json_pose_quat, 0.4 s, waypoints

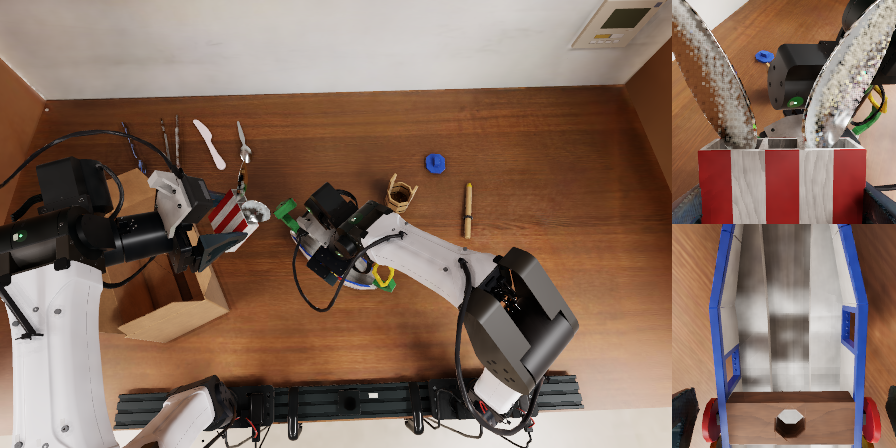R 291 26 49, 13 20 -97, 80 -60 -2, 93. L 273 178 304, 38 -79 -48, -90 -44 2, 66. Camera 67 31 793, 36 -2 -93, -3 -100 0
{"right": {"position": [0.291, 0.026, 0.049], "rotation": [0.063, -0.890, -0.440, -0.103], "gripper": 0.093}, "left": {"position": [0.273, 0.178, 0.304], "rotation": [0.277, 0.731, -0.452, 0.430], "gripper": 0.066}}

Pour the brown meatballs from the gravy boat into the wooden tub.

{"right": {"position": [0.290, 0.023, 0.076]}, "left": {"position": [0.273, 0.177, 0.304], "rotation": [0.281, 0.729, -0.451, 0.431], "gripper": 0.060}}
